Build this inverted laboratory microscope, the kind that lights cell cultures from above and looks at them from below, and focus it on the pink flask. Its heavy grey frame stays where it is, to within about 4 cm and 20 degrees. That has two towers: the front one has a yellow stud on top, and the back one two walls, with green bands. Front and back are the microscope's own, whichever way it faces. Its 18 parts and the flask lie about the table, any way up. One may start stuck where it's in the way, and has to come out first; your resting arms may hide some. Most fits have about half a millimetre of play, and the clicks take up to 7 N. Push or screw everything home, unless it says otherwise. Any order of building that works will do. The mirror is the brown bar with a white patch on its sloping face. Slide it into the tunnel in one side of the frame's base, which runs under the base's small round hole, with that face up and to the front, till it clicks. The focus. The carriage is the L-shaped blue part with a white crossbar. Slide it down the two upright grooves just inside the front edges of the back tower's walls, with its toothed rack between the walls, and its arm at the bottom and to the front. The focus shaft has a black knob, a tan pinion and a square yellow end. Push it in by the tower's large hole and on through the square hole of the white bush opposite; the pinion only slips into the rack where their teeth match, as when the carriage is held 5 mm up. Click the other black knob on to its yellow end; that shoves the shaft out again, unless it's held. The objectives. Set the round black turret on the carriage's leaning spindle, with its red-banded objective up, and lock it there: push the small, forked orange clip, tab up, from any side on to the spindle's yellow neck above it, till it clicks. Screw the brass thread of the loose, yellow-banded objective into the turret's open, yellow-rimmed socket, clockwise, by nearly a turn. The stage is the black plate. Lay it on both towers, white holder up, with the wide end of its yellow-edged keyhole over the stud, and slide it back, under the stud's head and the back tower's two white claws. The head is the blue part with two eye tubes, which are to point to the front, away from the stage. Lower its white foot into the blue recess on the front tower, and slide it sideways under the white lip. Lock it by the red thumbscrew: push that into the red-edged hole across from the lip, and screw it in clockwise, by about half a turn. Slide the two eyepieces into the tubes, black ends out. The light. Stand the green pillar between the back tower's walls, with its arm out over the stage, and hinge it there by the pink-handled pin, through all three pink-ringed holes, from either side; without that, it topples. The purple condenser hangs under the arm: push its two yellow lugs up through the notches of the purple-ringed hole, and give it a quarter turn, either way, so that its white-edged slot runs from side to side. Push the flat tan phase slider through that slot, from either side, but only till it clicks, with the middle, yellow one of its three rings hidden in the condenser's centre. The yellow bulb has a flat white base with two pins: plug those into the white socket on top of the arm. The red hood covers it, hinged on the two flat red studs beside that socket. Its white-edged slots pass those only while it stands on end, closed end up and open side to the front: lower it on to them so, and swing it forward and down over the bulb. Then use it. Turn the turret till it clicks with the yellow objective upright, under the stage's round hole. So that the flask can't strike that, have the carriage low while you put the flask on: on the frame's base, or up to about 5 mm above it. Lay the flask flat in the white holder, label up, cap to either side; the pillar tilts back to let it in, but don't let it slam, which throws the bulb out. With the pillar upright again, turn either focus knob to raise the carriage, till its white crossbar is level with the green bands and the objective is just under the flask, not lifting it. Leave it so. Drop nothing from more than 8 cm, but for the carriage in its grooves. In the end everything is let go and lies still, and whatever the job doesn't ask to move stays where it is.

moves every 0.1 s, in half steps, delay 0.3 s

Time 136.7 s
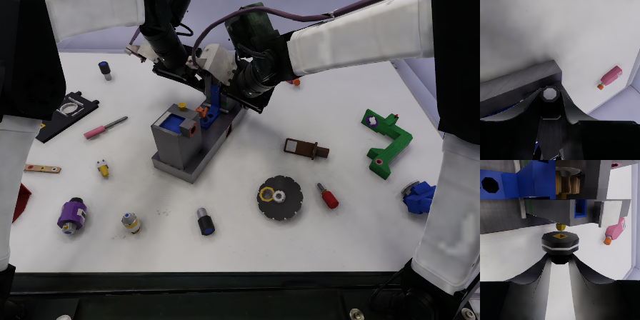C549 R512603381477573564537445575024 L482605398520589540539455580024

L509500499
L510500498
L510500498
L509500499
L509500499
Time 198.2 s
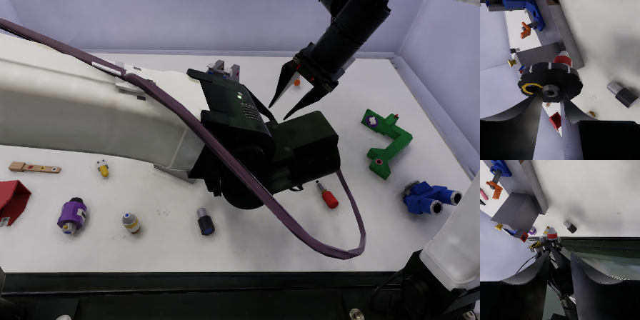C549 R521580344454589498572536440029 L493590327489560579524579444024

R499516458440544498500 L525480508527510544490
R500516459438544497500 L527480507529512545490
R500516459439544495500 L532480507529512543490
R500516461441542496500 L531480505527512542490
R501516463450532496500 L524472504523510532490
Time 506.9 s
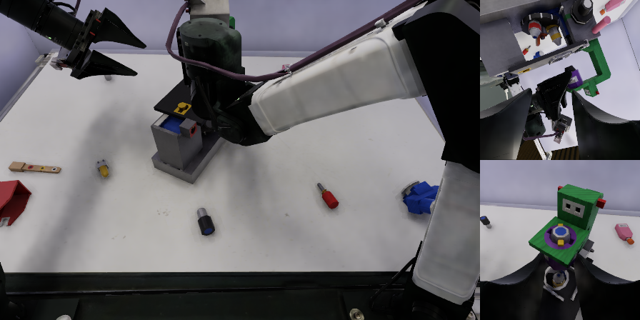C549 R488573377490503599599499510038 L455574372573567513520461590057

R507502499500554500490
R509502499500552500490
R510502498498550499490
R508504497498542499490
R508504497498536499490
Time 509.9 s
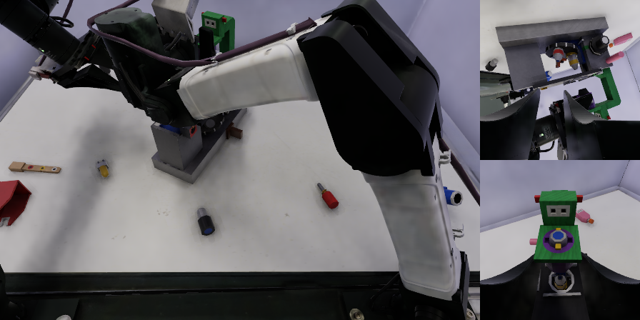C549 R488571377543502590590502457053 L448584366554583511521474594033

R488518473497478492500 L409564469495480563500
R486516468497470492500 L404558470496480564500
R486498472497466497500 L401552468498482565500
R487484479499466502500 L397550466498482565500
R489480484501466503500 L396544464498482565500
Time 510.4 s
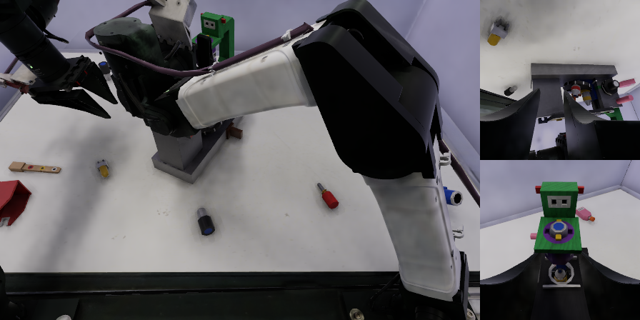C549 R487575373538502593593499462053 L435596358522597509517487598033

R487488484501466503500 L393540465499482567500
R486500483501466498500 L390536461499482567500
R485502485499468497500 L390530461501482568500
R488500488499476497500 L411520475501486553500
R492496492500482500500 L415514479502488551500
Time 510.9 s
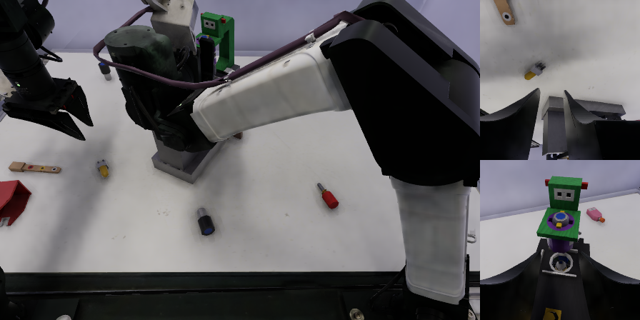C549 R485573370523502597597501477053 L421603350490599506511495599033

R496496494500486500500 L421512481504490547500
R498500495499490497500 L425514476501490544500
R500502496499490497500 L432512477500490541500
R500500496499492497500 L435506483501492538500
R502500496499492497500 L441508485503492534500
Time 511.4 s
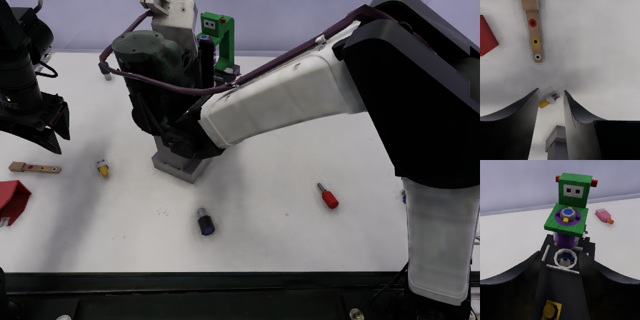C549 R484573369516502599599501484053 L410606344468595504507498600033

L447506486501494529500
L450504489502494527500
L452504490502494525500
L454506487500494524500
R502504501 L454508487499494523500
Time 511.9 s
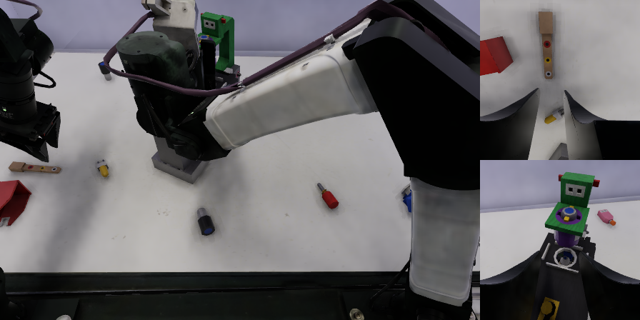C549 R483573368512502599599500488053 L406608342459591504505498600033

R502502501 L455508489499494522500
L460508492500496520500
L463506490498496519500
L468502493499496517500
L468500493499496517500
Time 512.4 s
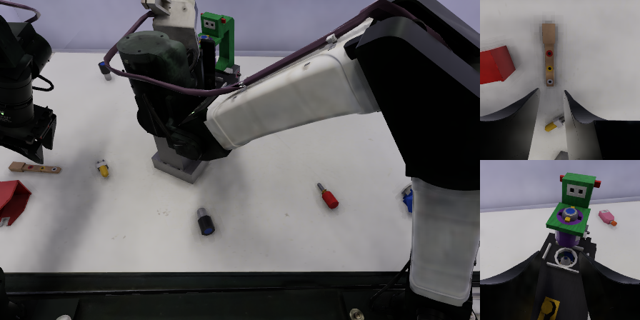C549 R483573368511502599599500489053 L403609342455589504504497600033

L470500494497496516500
L468500493497498516500
L473500493498498514500
L479502493497498512500
L487500494499500508500
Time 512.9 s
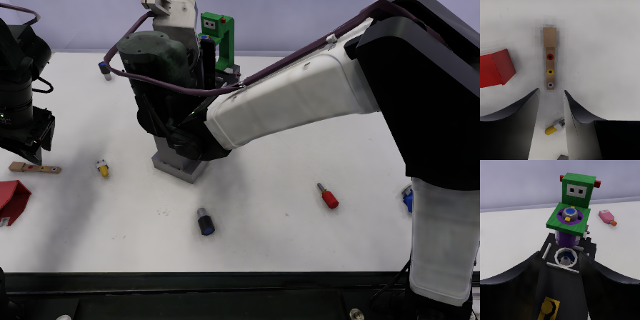C549 R483573368511502599599500489053 L401609341452588504503497600033

L494500499
hold
hold
hold
hold
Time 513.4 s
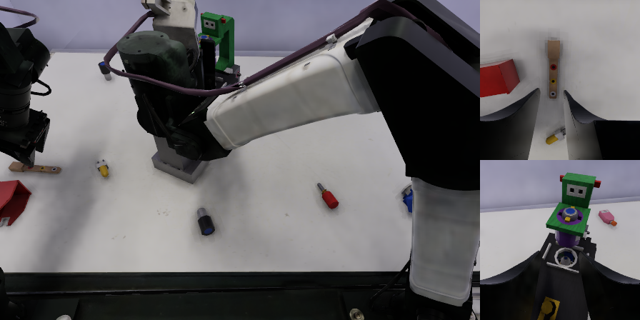C549 R483573368511502599599500489053 L398609341447585503502497600033

L500504500
L496510500
L491514501
L488516502
L490518502
L492520503
L492522503498500499500
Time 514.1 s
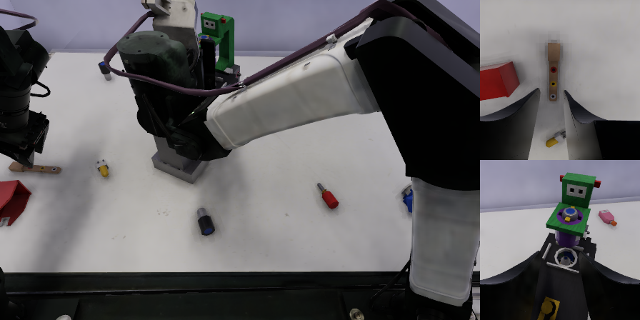C549 R483573368511502599599500489053 L397610340447585503502497600033

L492524503
L490526502
L490528502
L489530500
L490530502
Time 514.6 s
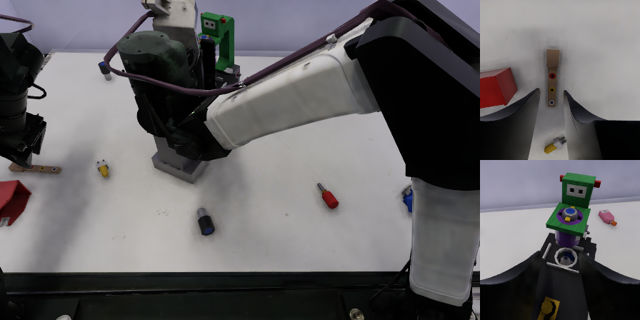C549 R483573368511502599599500489053 L395612341447585505501495600033

L491530501
L495526502
L495524502
L495524502
L496522498
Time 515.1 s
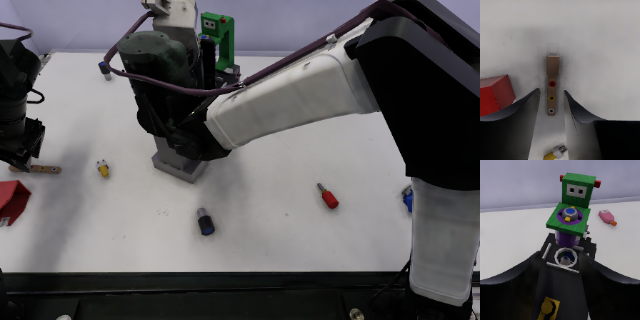C549 R483573368511502599599500489053 L393615341447584504501496600033

L499520497
L503518499
L503516499
L503516499
L503514499
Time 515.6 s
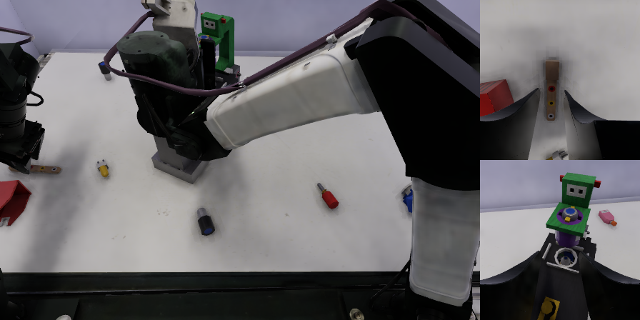C549 R483573368511502599599500489053 L392616341446584504501495600033

L503508499
hold
hold
hold
L502500501500500500466
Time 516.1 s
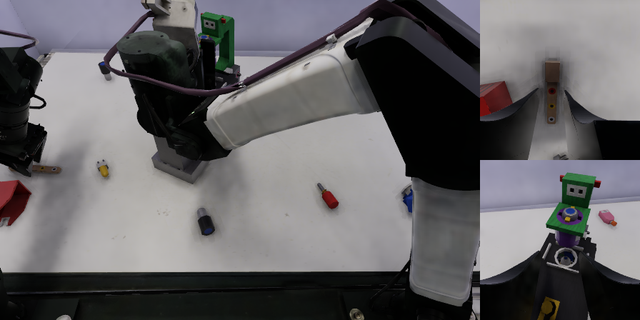C549 R483573368511502599599500489053 L392618341447585503501498600033

L502500501500500500466
L502500501500500500478
L502500501500500500487
L502500501500500500487
L502500501500500500487
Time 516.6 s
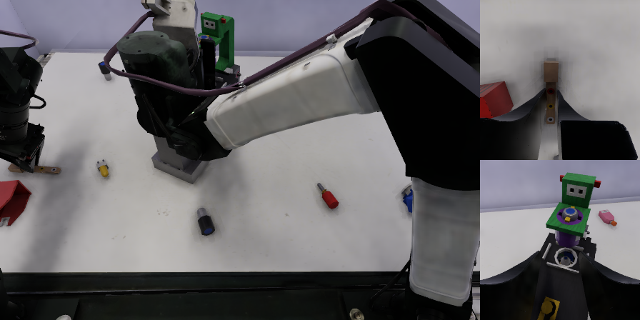C549 R483573368511502599599500489053 L392618341447585503502498600013

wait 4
R500500504501498503500
R501500507500494504500
R501500509501492507500 L502486501
R498500510501488507500 L500472500
R502500512501488509500 L506448501498508499490
R505500513502486512500 L514426504496518500490
R506496511502486512500 L523408512497534503490
R505490509503486514500 L532402516496546505490
R504480506504486517500 L538408512491554505490
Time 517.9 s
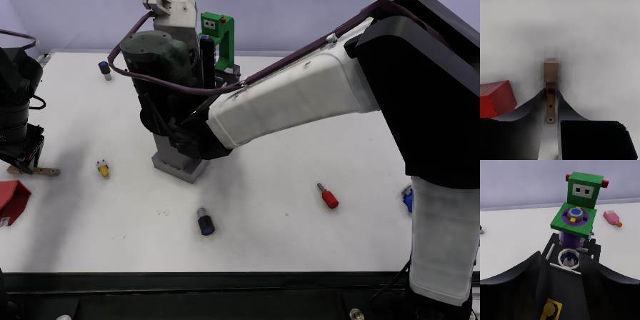C549 R482574369507503600600501493053 L392617340447585501502501600013

R505476504505486518500 L536414507487558505490
R507472505505486518500 L536418502486558507490
R506470507505486519500 L535418500487560510490
R506470507505486519500 L535418500489560510490
R507470505505486519500 L533416499489560510490
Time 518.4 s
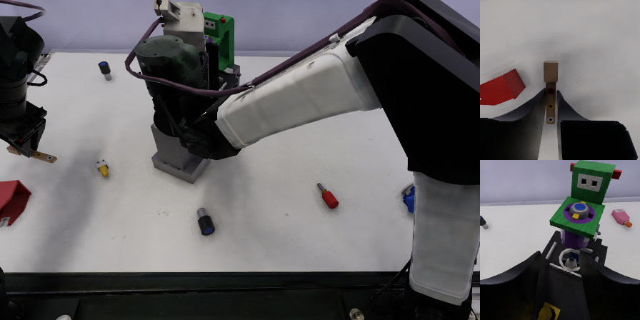C549 R482577371499505600600503501053 L399604342447584511531507595013

R506472502505486518500 L529416499491560511490
R506472502505486518500 L529416497490560513490
R504470502505486519500 L528418495490560513490
R506468502505486519500 L529418493491560516490
R506466502505486519500 L527418492491560516490
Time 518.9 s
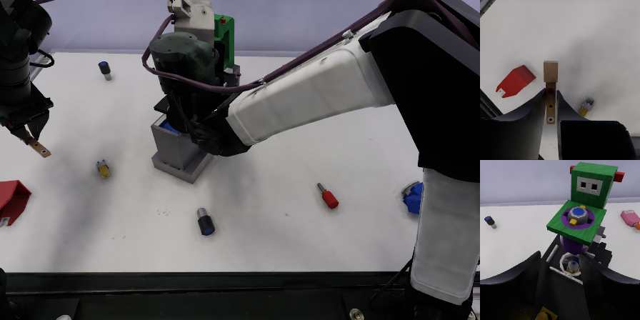C549 R482577373493505600600507507053 L405594341449583521558516580013

R506466501505486519500 L526420490493558517490
R506466502505486519500 L525420491493558517490
R506466502507486520500 L525422491493558517490
R505466504507484520500 L527426492495558517490
R505466504506484522500 L529430493496560515490
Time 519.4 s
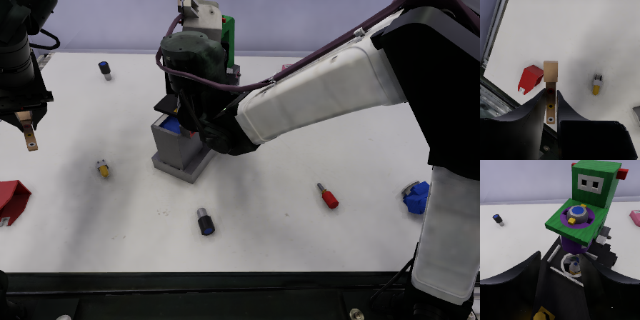C549 R482577373486506599599511513053 L412584340452582532580526553013

R505466504506484522500 L532436492496560515490
R504462502506484522500 L533436495496560514490
R503460499506484522500 L538442497497560512490
R502458496506484522500 L540446498498560510490
R501458494507484520500 L545450497501560509490
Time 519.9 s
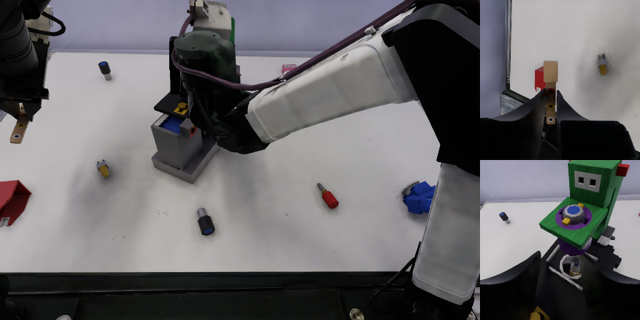C549 R482578374480507598597515519053 L417576337457580542590537521013

R501458494507484520500 L548452499501560509490
R501458492507484520500 L552454501501560507490
R501458492506484522500 L556458502501560507490
R501458492506482522500 L558462501502560505490
R501458492506484522500 L560464502503562503490
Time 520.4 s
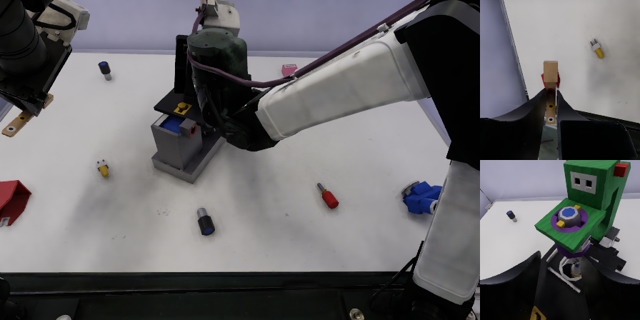C549 R483578374473507596595519525053 L425572336467580550589544487013

R500460489507484520500 L564466504506562502490
R500460489507484520500 L567468505506562501490
R501460487507484520500 L574472506507562499490
R501460487507484520500 L578478505508562497490
R501460487507484520500 L584482503508562497490
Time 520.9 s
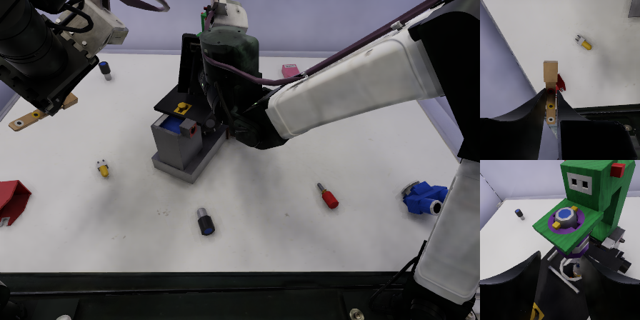C549 R483578374466508594592524532053 L434570334481582555575548455013

R503460488507484520500 L586486502509562495490
R504460486507484520500 L588494499506562496490
R504460486507484520500 L587498494506562496490
R504460485505486519500 L586500492507560494490
R504460486505486518500 L582500492508554492490
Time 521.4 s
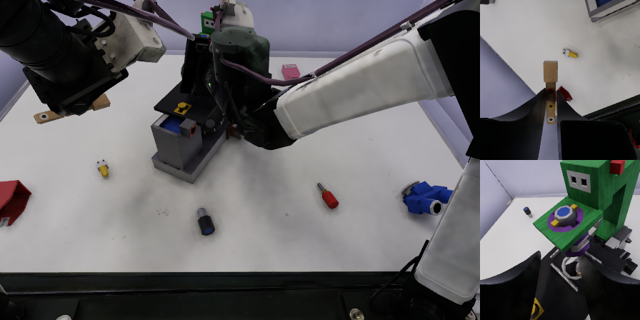C549 R482577373458507591588529538053 L447569333499582557553549431013

R506462487506488516500 L572498494507546490490
R505464489506490516500 L563492496507538490490
R507464490507492514500 L554490497507532488490
R507464490507494514500 L547492496507528490490
R508464491507494514500 L543494497507524490490
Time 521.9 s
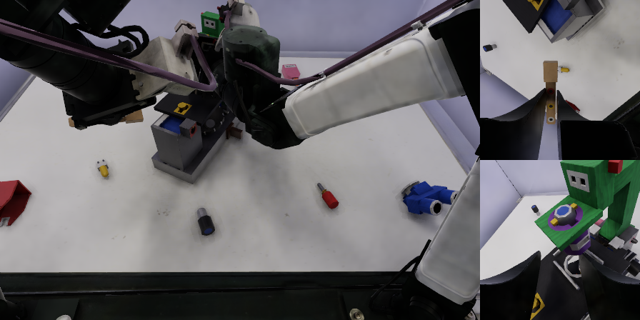C549 R482577372452507587584534543053 L460572330516583553527548416013

R508462491508496512500 L540492498507522490490
R507464494508496512500 L540490498507520490490
R503472497505498509500 L538490497507520490490
R501484498504498506500 L536490498507518490490
R498488499 L530492500505514489490
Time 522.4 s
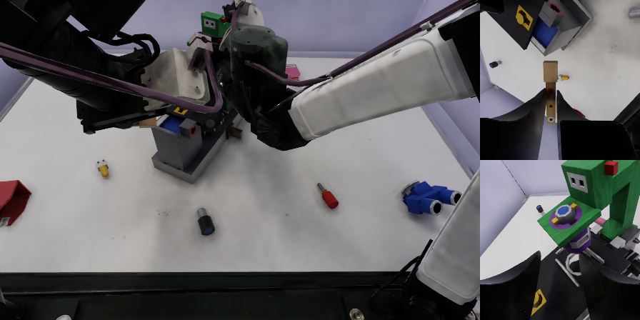C549 R483575371449505586581536546053 L464573328521583551517548414013

R498490499 L525490502505510489490
R498490499 L523488503505508489490
R500492500 L520488504507506490490
R500492500 L520488504507506490490
R500492500 L520488504507506490490
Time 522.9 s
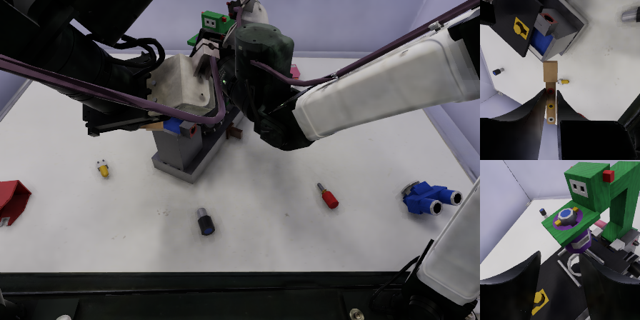C549 R483574371449502586580538547053 L467573328524583550513548413013

R498492499 L516488503504506491490
R498494499 L511490500503504493490
R498496499 L506492501502502494490
L502494501
hold
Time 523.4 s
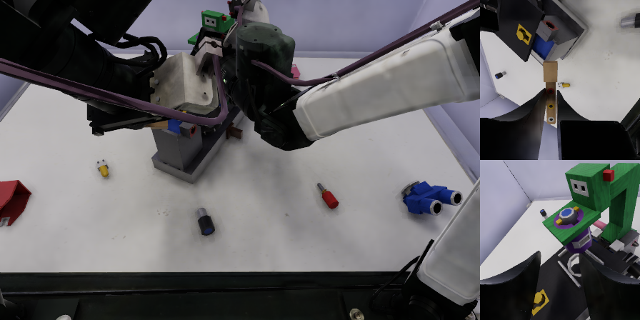C549 R483573371449502586580538547053 L469572328528581551512549414013

hold
L498504499
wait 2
R499500497499496502500 L520508489500514500490
R500500496498494504500 L544516478500530500490
R501500494498490504500 L556518472500538500490
R502502494497490503500 L557514474501538498490
R505508493495492502500 L545508482501528498490
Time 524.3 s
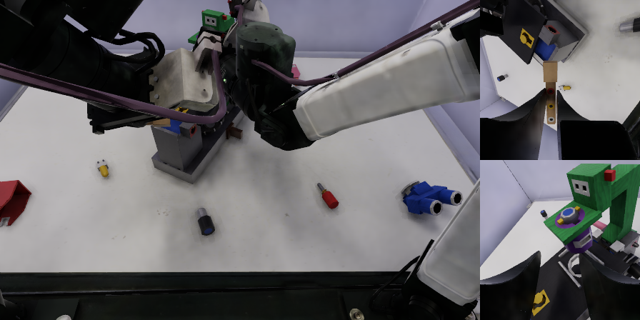C549 R483572370448501585579538548053 L471573327532581550509550414013

R508518492493492501500 L535508489501522498490
R508526492491492501500 L527508492501516498490
R509532493490492498500 L522508494500512500490
R509534495488492497500 L514508497500508500490
R509538493486492496500 L512506498
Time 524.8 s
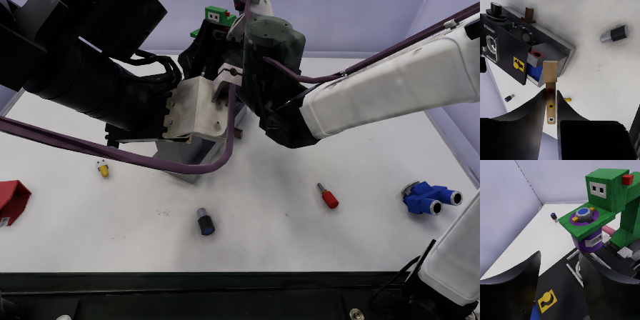C549 R482568369442496582573541554053 L478574323540580544494550414013

R510538491486492496500 L508506501
R512540492486492496500 L506506501
R513542490486492496500 L506504501
R513542490486490496500 L504506500
R511544485485488496500 L504506500
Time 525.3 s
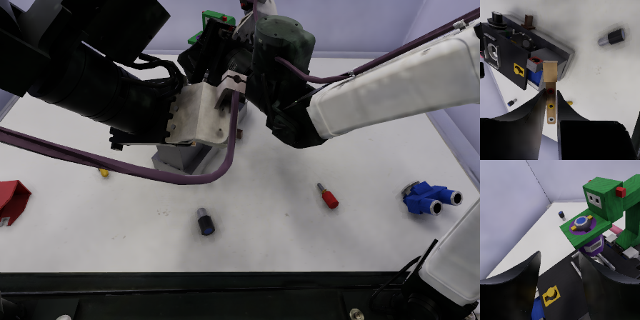C549 R482568367437495577568544559053 L480575322542580543491551414013

R510544482485486496500 L504504502
R510544478482484497500
R511546474481480498500
R511548470478478499478
R512548466478474499478
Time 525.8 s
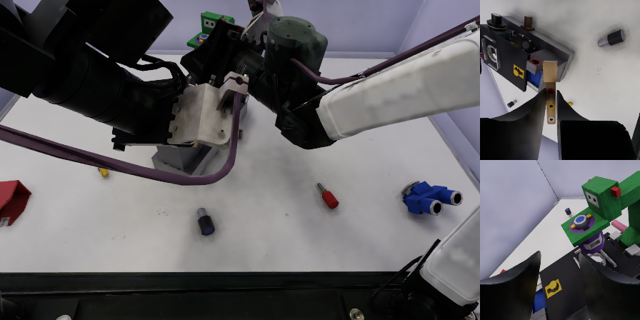C549 R484567364430494571561548563053 L480575322542580542490550414013

R511548464477474499484
R510546461477472499500
R511546459477472499500
R510546456477472499500
R512548457475472498500
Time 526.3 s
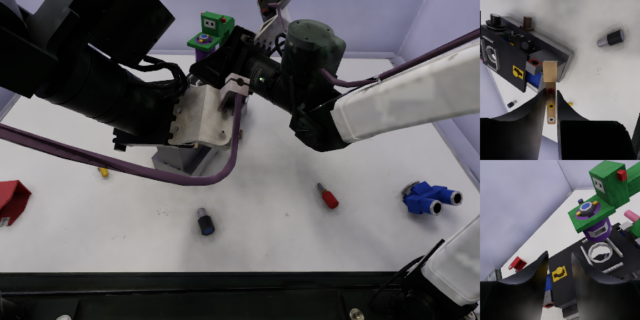C549 R486568360422494562550553568032 L480576322542580542490550414013

R512548457476474496500
R512546457476474496500
R514546458476474496500
R514546458474474495500
R516548459474474495500
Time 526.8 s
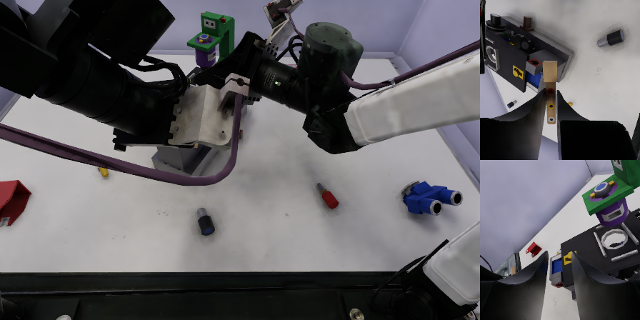C549 R488569352412495547535559573032 L480576322542580542490550414013

R515548454472472494500
R516548453470470494500
R518548449468466493500
R521548446466462494500
R524548439464458493500
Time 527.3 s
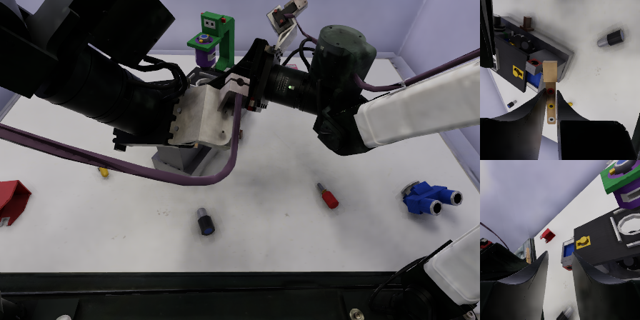C549 R490570345406495533523564574032 L480576322542580542490550414013

R526550435462456492500
R524550434461456490500
R522550440461460490500
R519552451462468488500
R515550461462474488500
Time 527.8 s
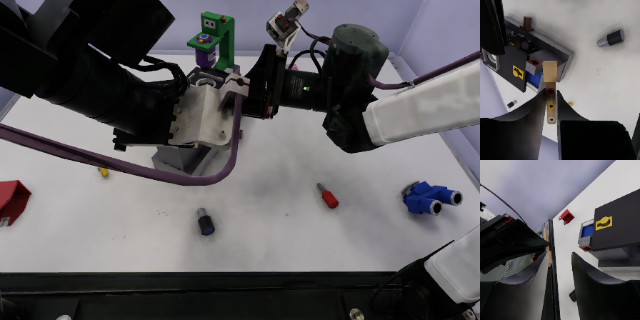C549 R494570335400496508503570571032 L480576322542580542490550414013

R512552468464478487500
R508552475464482487500
R502550481466486488500
R497548486466490488500
R495546491471494487500
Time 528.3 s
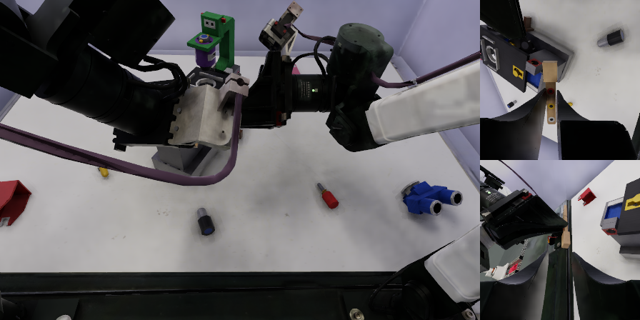C549 R497570326401497490491575566032 L480576322542580542490550414013

R492542494472498488500
R487542499474500489500
R488542502474500489500
R488542502474500489500
R491542505474502489500
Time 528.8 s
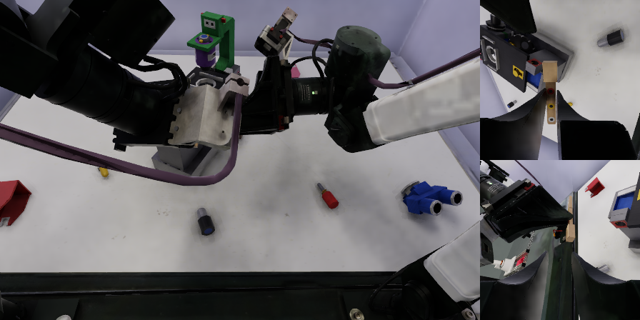C549 R497571324401498485489577563032 L480576322542580542490550414013

R493540506476502490500
R493538506476502490500
R493540506477502488500
R494536504479502489500
R497524503484502491500
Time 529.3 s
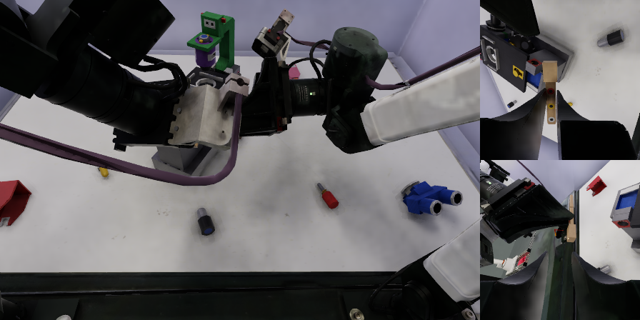C549 R496571324401498484488578561032 L480576322542580542490550414013

R498514504490502493500
R498508504494504498500
R498504504
hold
hold
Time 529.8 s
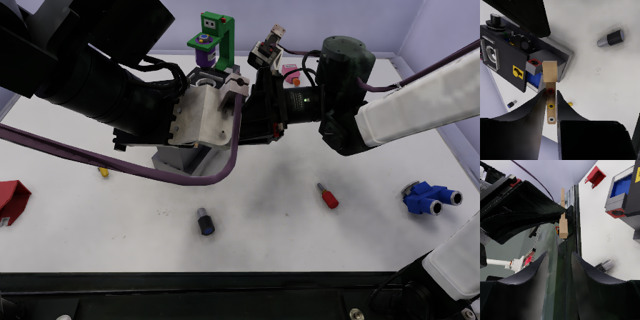C549 R496576324401501484492584553032 L480576322542580542490550414013

hold
hold
hold
R494498498
R490498498500498500500
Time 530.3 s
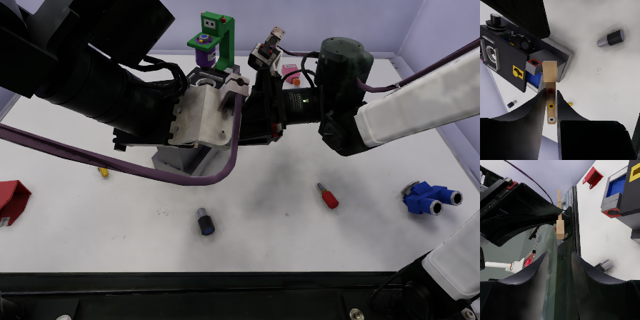C549 R496576325401501485493585553032 L480576322542580542490550414013

R484500497
R482498501498496499500
R481496503
R480492507
R479488508
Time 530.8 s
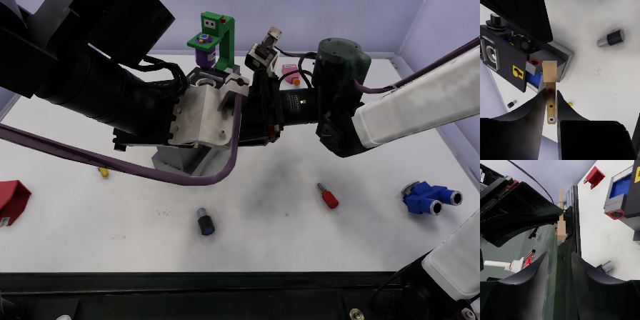C549 R494577323401501484492584553032 L480576322542580542490550414013

R479488508502498501500
R478488510
R479488508
R479490508
R478490506
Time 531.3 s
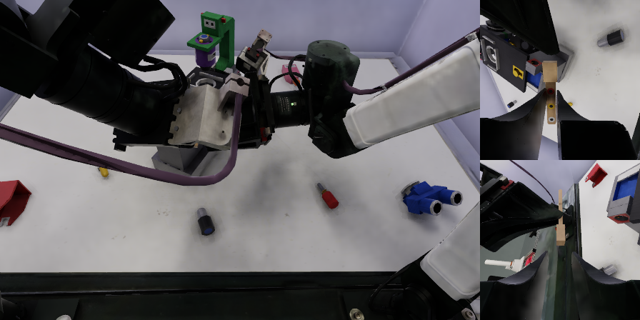C549 R491577323402501482491585553032 L480576322542580542490550414013

R477490508
R479490508
R479490508
R485490509
R489490510
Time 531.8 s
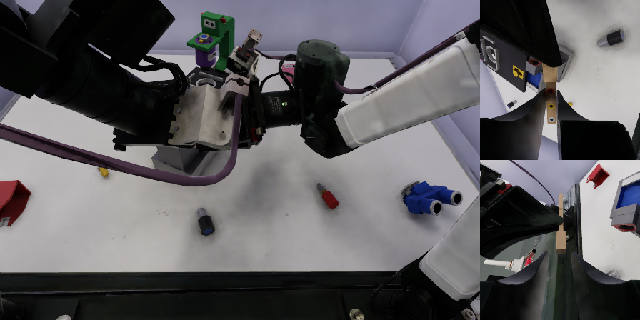C549 R488577322402501481491584553032 L480576322542580542490550414013

R493490510
R495490511
R495492511
R496490509
R497492507
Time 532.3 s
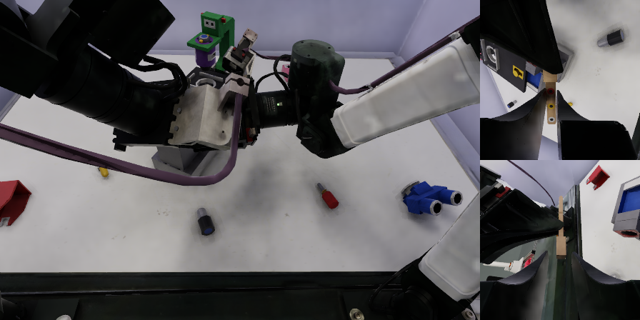C549 R486577322402501482491584553032 L480576322542580542490550414013

R498496504
hold
hold
R501498503500500500468
R501498503500500500468
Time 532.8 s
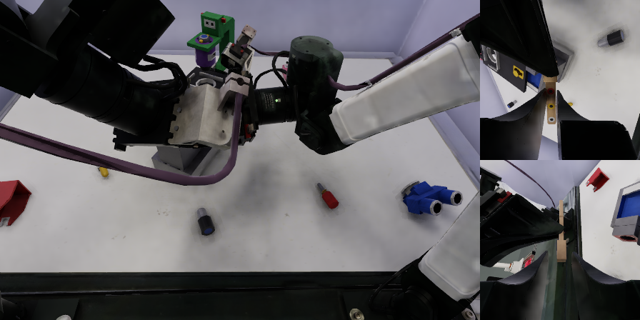C549 R485576323402501482491584553032 L480575322542580542490550414013

R500498500500500500480
R500498500502498501490
R500498500502498501490
R500498500502498501490
hold
